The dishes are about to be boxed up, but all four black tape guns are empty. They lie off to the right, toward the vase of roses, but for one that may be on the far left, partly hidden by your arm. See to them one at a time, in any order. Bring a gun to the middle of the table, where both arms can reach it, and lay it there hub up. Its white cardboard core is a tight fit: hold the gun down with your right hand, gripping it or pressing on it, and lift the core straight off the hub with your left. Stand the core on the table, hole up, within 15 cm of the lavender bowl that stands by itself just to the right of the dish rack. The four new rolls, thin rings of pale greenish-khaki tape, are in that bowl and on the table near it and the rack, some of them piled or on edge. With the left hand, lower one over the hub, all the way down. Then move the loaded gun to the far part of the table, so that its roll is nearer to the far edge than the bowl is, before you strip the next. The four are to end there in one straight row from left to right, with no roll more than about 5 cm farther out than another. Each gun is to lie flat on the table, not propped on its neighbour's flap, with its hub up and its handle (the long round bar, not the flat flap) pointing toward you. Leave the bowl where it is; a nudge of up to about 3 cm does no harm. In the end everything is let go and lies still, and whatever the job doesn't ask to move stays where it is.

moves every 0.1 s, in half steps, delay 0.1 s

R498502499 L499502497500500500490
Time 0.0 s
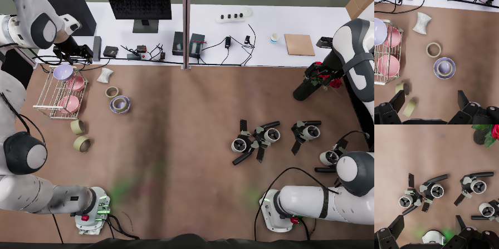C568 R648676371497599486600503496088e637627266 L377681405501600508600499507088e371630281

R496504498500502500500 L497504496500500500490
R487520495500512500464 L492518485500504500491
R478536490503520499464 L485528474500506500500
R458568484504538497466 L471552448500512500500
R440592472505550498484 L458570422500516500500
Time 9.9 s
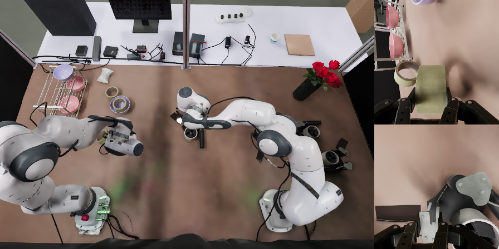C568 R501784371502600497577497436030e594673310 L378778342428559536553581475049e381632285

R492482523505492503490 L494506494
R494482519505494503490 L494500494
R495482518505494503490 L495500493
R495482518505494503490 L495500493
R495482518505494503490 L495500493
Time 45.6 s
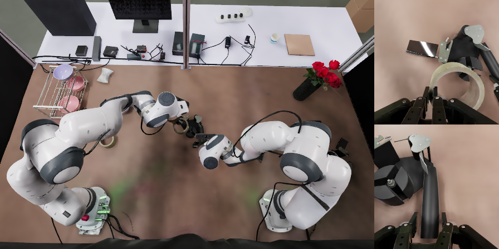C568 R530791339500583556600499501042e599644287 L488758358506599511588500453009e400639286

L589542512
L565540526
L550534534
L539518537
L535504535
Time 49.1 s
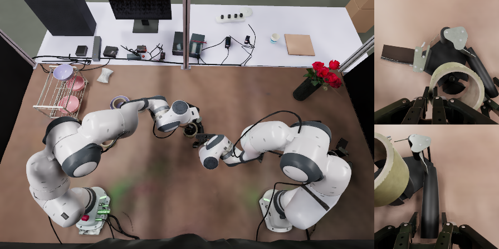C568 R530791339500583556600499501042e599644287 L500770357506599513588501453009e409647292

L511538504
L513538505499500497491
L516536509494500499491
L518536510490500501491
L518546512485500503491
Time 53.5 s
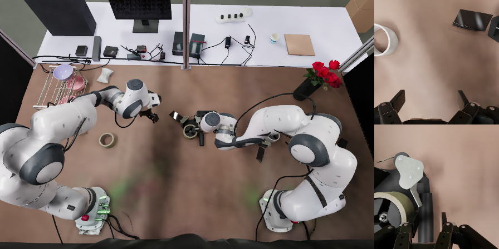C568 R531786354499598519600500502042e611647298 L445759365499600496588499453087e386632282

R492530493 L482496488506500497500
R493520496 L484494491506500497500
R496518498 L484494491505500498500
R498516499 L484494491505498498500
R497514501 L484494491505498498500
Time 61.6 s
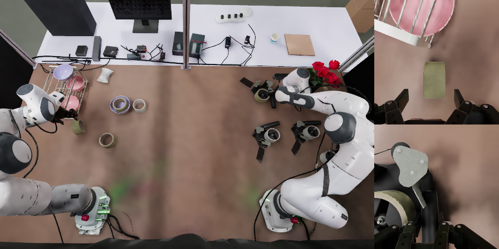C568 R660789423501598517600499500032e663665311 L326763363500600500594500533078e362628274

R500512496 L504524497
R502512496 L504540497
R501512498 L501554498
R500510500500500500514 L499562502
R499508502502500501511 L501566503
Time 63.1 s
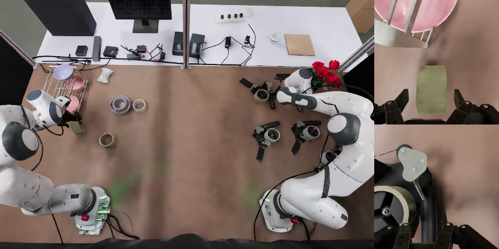C568 R660784419501598518600499499043e662659307 L326776363501600499594499533078e361631284

R479456422 L504502493
R469474428 L503500495
R451488423497494501500 L502496496
R440496417497490501500 L501494498
R434492396495478502500 L500494500
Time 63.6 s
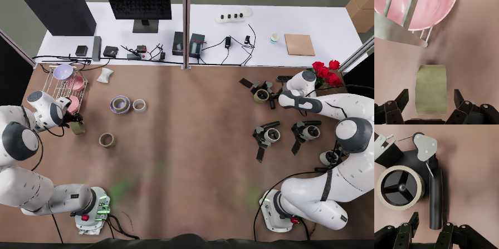C568 R654776407501598518600499502043e659647297 L326777363501600500594499533078e361631284

R434484375493468501500 L500494500
R439470348492450498500 L500494500
R450460329491436495500 L500494500
R456454310490422493500 L501494498
R463452304491418488500 L501494498
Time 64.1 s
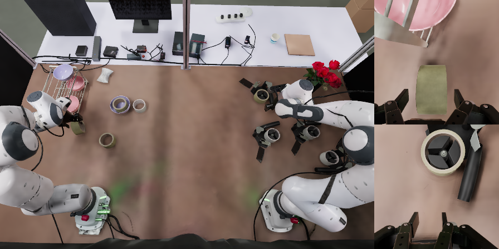C568 R639773384493599512594503534043e653637285 L326777363501600500594499533078e361631284

R483464347492438486500 L501496498
R492468357493442480509
R498476390493456483509 L502500496
R489470378493446483508 L503502495
R495472404495456484500 L502502496
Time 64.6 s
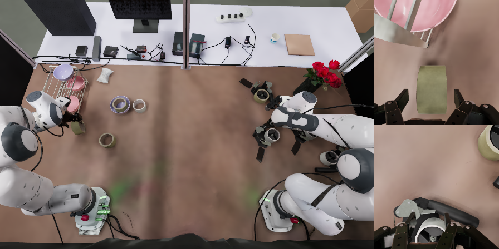C568 R634768361491599507576502565052e637628268 L326776363501600501594499533078e362631283

R489466391494448481500
R481460380494442481500
R479460384495444484500
R484462396497452485500
R493476425500466488500
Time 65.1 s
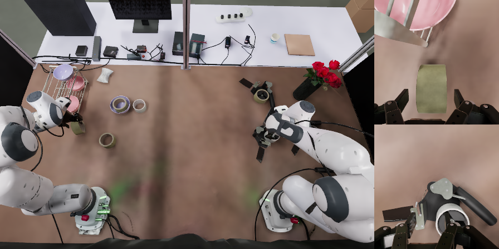C568 R629764340497600502548500588052e615627250 L326777362501600500594499533078e362631283

R498492449499478493500
R500510470497486496500
R501524482496492498500
R498522492 L500498500499500497460
R495518497 L500498500499500497460
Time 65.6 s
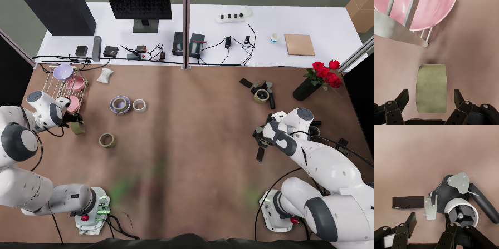C568 R630764334501600502541498591052e609629240 L326777362501600500594499533077e362631283

R491514500 L500498500498500499460
R490512501 L499500502500500500460
R489510503 L498500504500500500460
R492510502 L498500504500500500460
R494506503 L498500504500500500460
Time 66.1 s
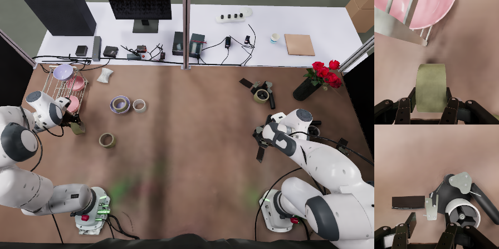C568 R630765334501600502540498591052e610628241 L326777362502600500594498533049e361631283

R498502504
R502498505
R502496505
R504496505
R504498502
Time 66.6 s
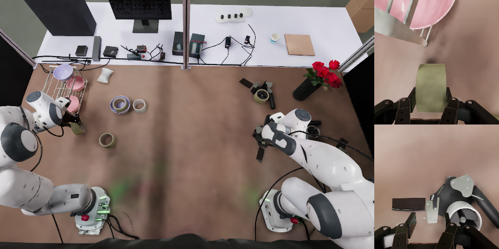C568 R629766334501600501539498592052e611628243 L326776362502600500594498533049e361631283

hold
hold
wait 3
R504500497 L500488500
R507502495 L500474500
R507512495 L500460500
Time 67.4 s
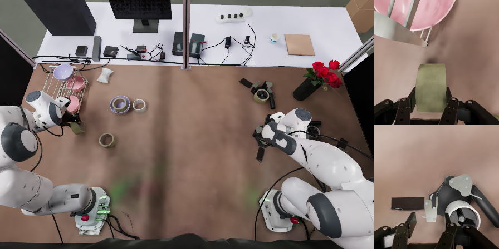C568 R629766334501600501539498592052e611628243 L326776362502600500594498533049e361631283

R507524495 L498448499501500503490
R506540494 L496456495503500499490
R505552496 L491470491502500496490
R503564495 L484486484506498485490
R501568494 L477498483511498472490
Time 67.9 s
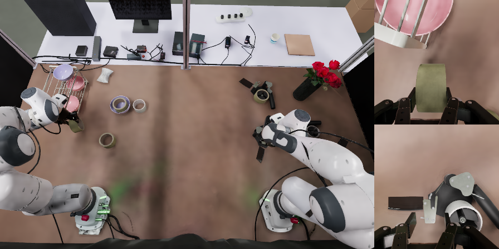C568 R630770334501600501538499592052e614627248 L326770363505600501594495533049e361630279

R497568494 L467504482516500458490
R496566495 L456506481518500451490
R494554494 L448512483519500444490
R494544494500506504500 L440520488521500441490
R494530494501504503500 L439530492519500440490
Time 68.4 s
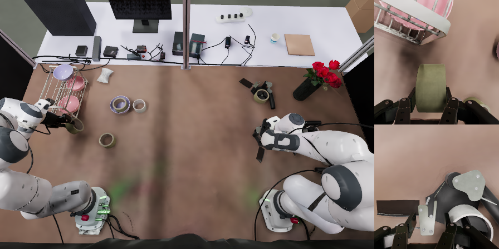C568 R631781334502600500538499593052e625626261 L323768360537592513587461529049e356631279

R496518495 L436538492517500439490
R495508497 L440542493515500442490
R496502498 L444544494512500445490
L453548495509500455490
L463548496506500464490
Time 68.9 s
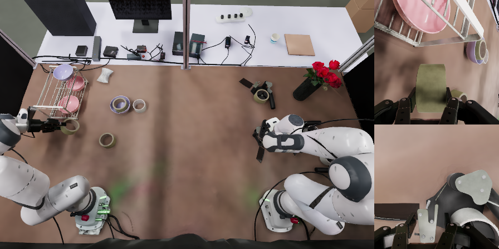C568 R630784334500600500539500592052e631627266 L314769357569567526564426520049e340640289

L476552498501500478490
R503500495 L488550498496500486490
R506500494 L496544498494500494490
R507500492 L500538496493500496490
R506500494 L499530493492500498490
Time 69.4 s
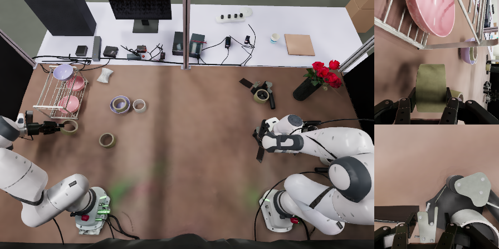C568 R630784334500600501539499592052e631627266 L310774358577556529554418516049e330649295

R506500497 L499526490492498498490
R505498498501500498460 L497524489492498498490
R504498500501500498460 L498524487492498498490
R504496500501500498460 L498524487492498498490
R504498500501500498468 L498524487492498498490
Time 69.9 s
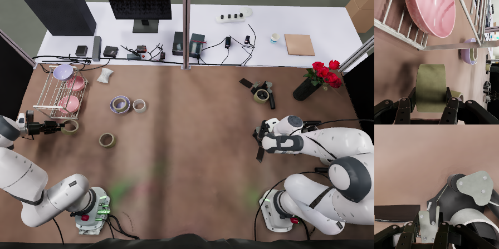C568 R630784334500600501540499592031e631627266 L311775358578556529554417516049e330650295

R504498500501500498470 L498522487492498498490
R504498500500500500470 L498518492494500499490
R502498501500500500471 L496510495
R502498501 L496502498
L496498498
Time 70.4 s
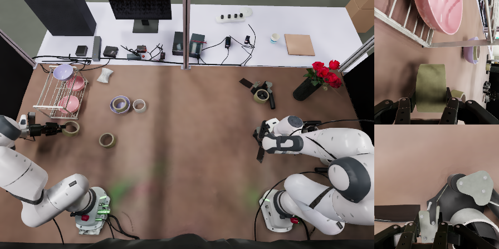C568 R630784333501600501540499592030e630627266 L311778357578556528553417518049e329652297

R501498503 L499496497
R500498504 L502496496
R498498504 L503496495
R498498504 L505496496
R498498504 L505498496
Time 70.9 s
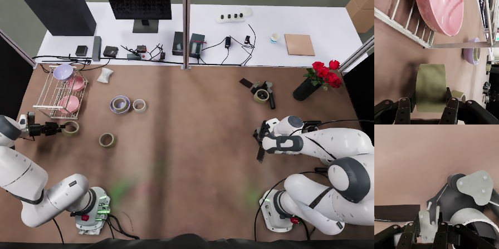C568 R630784333501600501540499592030e630627266 L310778357578556528553417518049e328652297

R498498504 L504498497
L504498497
L503498499
L501496498
hold
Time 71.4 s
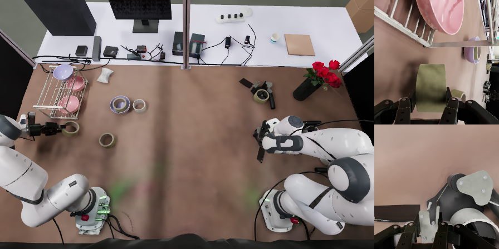C568 R630784333500600501540499592030e630627265 L310778357578556527553417518049e329652297

hold
hold
hold
hold
hold
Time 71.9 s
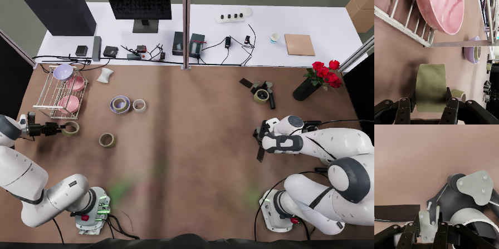C568 R630784334500600501539499592030e630627265 L310778357578556527553417518049e329652297

hold
hold
hold
L504502497
R500490500 L504502497500498500526
R500480500 L504502497500498500526
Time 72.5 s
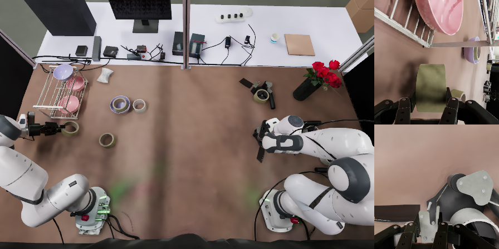C568 R630784334500600501540499592030e629627265 L310777357578557527553418518049e329651297

R491450504501504498490 L503502499500498500526
R483422507500508496490 L502500501500498500519
R456418517502520492490 L497498501500500500505
R436424526503528490490 L496498500
R397452535503548490490 L484492496
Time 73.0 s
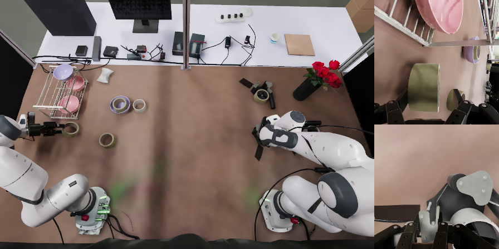C568 R624775335497600500545502589030e619626256 L310777357578556527553417519075e329651296

R366478541501562494490 L475484491
R335498547499574497490 L466476488
R351512544496568498490 L457472488
R371510548495562504490 L463478493
R377500558499560511490 L466482495502504505500
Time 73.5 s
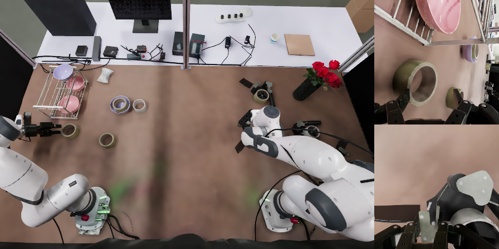C568 R597772341508600502575493566030e609629254 L307773354578557527553417519075e329650295

R386494559500552516490e483514557 L476492498500504504500
R356484572501562514490e417536528 L479490497501508507500
R325484578502574508490 L486486497501516519500
R305490585504582497490 L490482497502524530500
R299500593504586489490 L498474499505536546500
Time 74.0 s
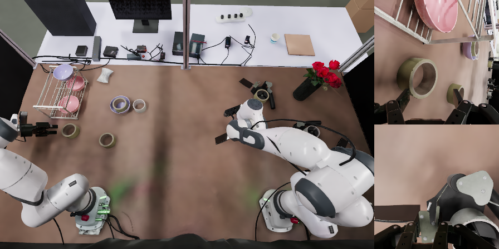C568 R568770348496600498595505531030e599635261 L304770353576561523559421516075e332646292

R301508599505586487490 L508468498507544558500
R303508607504588489490 L517462493509550567500
R305500612504590493490 L522458489511554568500
R310492615504588497490e392644553 L522456485513556568500
R313482617504584500490e415642568 L519456481513556568500
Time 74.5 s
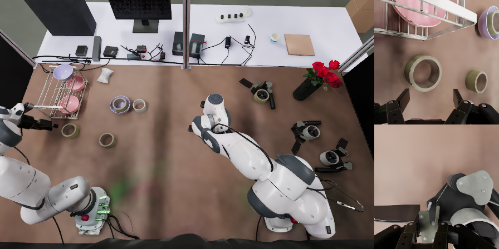C568 R528775358502600497597498478030e572656261 L306763352550587504587450493075e346636284

R336486609504574500490 L517458482512556566500
R356492601506566501490 L518458485510554565500
R395502589506552501490 L516460491511546556500
R426506581505542503490 L515464497510538549500
R458500568504528505490 L512472500509528537500
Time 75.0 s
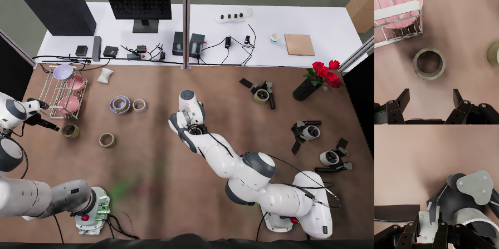C568 R502783366504600497584495446030e561677269 L309756349512599496591487461075e359627268

R478490561503522506490 L504480502508520527500
R488478555505516507490 L499486506505512516500
R495480552505514507490 L495492509504506509500
R497480548505514507490 L492494514503504506500
R497480548505514507490 L491496516503502506500
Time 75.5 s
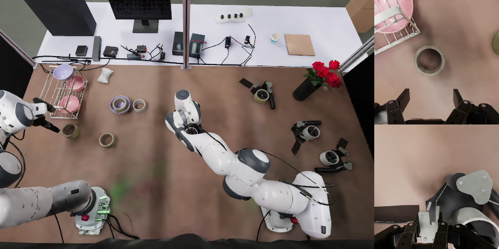C568 R500785368504600497582495443030e560683273 L311754347503600498589496454075e362625261

R497480546505514507490 L491494516503502506500
R497480546505514507490 L493496512
R497480546505514507490 L496498507
R497480546505514507490 L496498503
R497480546505514507490
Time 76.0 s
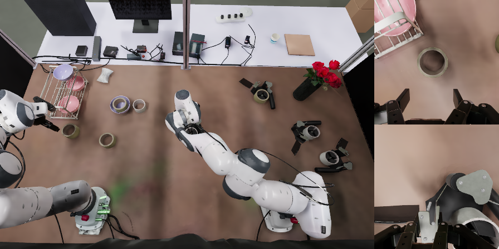C568 R500785368504600497582495443030e560683273 L310753349500600499588499453075e362625261

R497480546505514507490
R497480546505514507490
R497480546505514507490
R497480546505514507490
R497480546505514507490
R497480546505514507490
R500500500500500500490 L500500500
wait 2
R501490503
R503488506
R506478510500506500490
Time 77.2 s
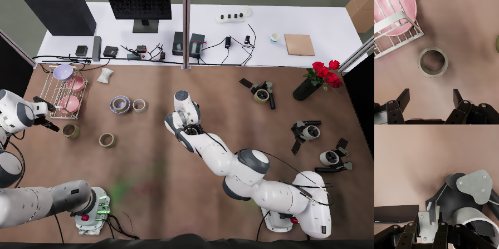C568 R499785366505600497584494445030e560683272 L310753349500600499588500453075e362625261

R507478513502506501490
R508478515502506501490
R509478516502508501490
R508478518502508501490
R508478518502508501490
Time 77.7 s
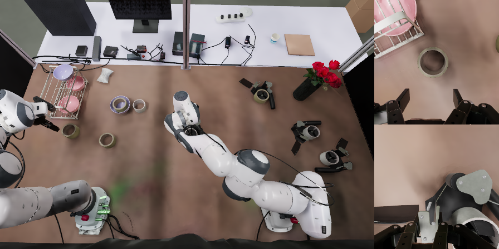C568 R499785366505600496584494446030e560683272 L310753349500600499588500453075e362625261

R508478518502508501490
R508478518502508501490
R508478518502508501490
R508478518502508501519 L503500499500500500513
R510478519502508501519 L504500500500500500513
R510478519502508501519 L524502502500500500512
R508474523504508502511 L542502502
R504464530504508505500 L579504505
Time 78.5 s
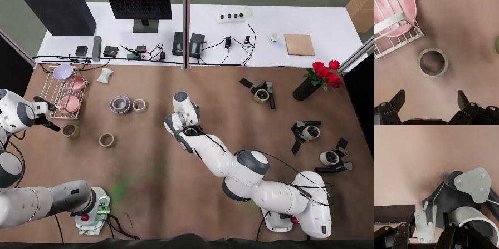C568 R499787364506600495584492446049e559684272 L311753350500600499588500453087e363625261

R503456529504508505500 L611504506
R499438522504506505500 L650504509
R497424514502506505500 L675504509
R499402506500504504500 L690504510
R503386499 L696504509
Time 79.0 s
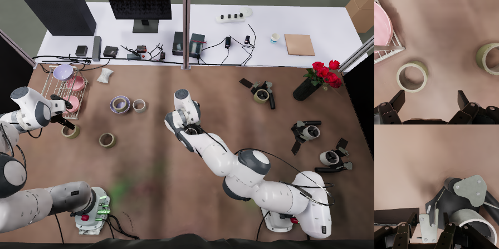C568 R500781368505600497583494444048e560682272 L333754353500600498588499453087e367625258

R515382490499504502514 L697504510
R527384480500504500514 L697506510
R537402474501504498513 L698506512
R544420469 L698508512501498494500
R539446474 L697510514501498494500
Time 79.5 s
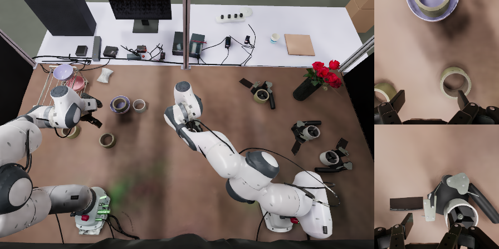C568 R500764366503600497583495444062e562674269 L371755356497600499588502452087e372624256

R535466482 L699512519499498493500
R530480491 L701514528498498492500
R526484498 L706520532496500491500
R523484503 L705526534495500493500
R515482501 L702530535493498492500
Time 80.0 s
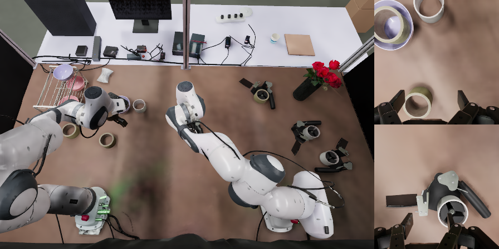C568 R504760363505600496582494443062e564669265 L410754358498600503588503452087e377625261

R506484501 L680530534492498493500
R500490500 L657528533493500496500
L619526528492500498500
R496504503 L591524522491500500500
R496506503 L555520516491500500500
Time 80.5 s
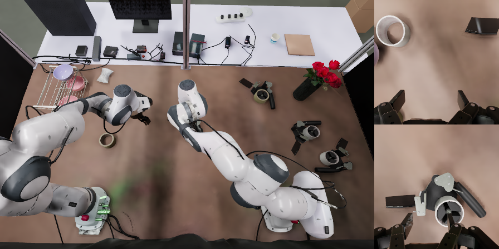C568 R505758363504600496582494443062e565666265 L436756361501600503588501453087e382628272

R498506504 L533518511493500501500
R498506504 L519514508493500501500
R498504504 L512514502495500502500
R498504504 L511512501495500502500
R498504504 L511514501495500502500
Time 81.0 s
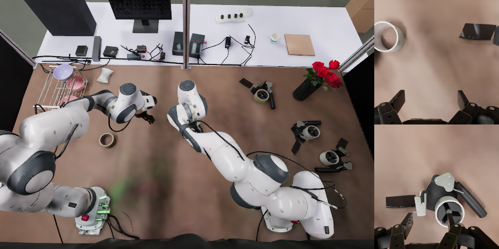C568 R505758363504600496582495443062e565666264 L441756363501600502588500453087e383629276

R498504504 L511514501495500502500
R498504504 L512514500495500502500
R500504504 L511512501495500502500
R500502504 L508510502
R500502504 L503508504
R500500504 L500504504
R498500504
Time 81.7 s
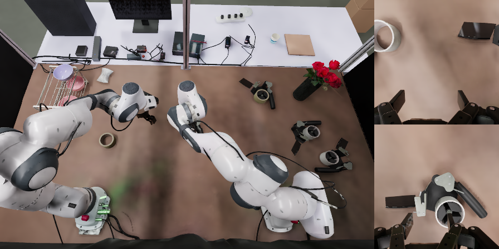C568 R505759363504600497582494443062e565667264 L442758363500600499588499453087e384630279

R498498504 L497496501
R498498504 L496496498
R496498503 L497496496
L497496496
L497496496
L497496496
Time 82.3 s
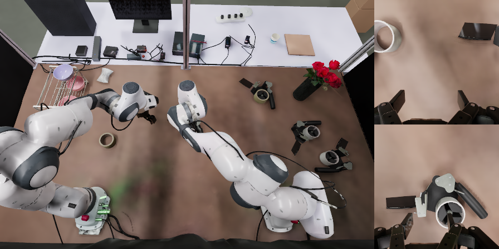C568 R505758363504600497582495443062e565667265 L442759363500600499588499453087e384630279

L497496496
L497496496
L497496496
L496496498
L496496498
R504498497502500501500e501496494 L496496498
R510498499505498498500e501490482 L497496496
R519496499514496496500e504480463 L497498496
R531494497524492493500e507468442 L497500496
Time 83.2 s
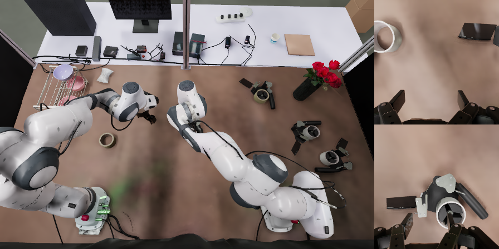C568 R505759364505600498582495443062e564667264 L442758363500600499588499453087e384630279

R543492487533488490500e512456415 L497502496
R556486472538482489500e520440392 L497502496
R568480455540478490500e535428378 L497502496
R578480440540472490500e548418374
R586488426537466491500e563414375
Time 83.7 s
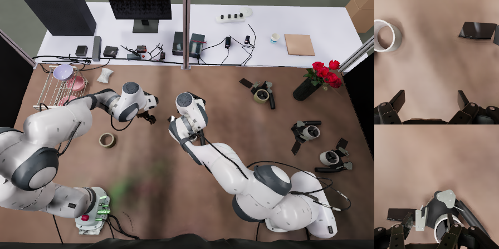C568 R510757366512596527588502453062e566662250 L442758363500600499588500453087e384630279

R592498411533460490500e575414384
R592510398526454489500e582416395
R589522387522448489500e589420407
R585532378517446489500e592424423
R580540375513444489500e593428439
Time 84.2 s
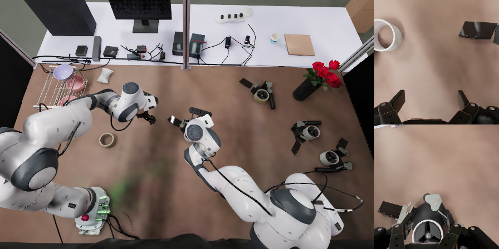C568 R519756354509586550597504475062e574653233 L442758362500600499588500453087e384630278

R573544374506448489500e587436454
R566544383500452491500e579442468
R557538399497460494500e569450483
R548530424496470495500e554460493
R538522448495480497500e541468504
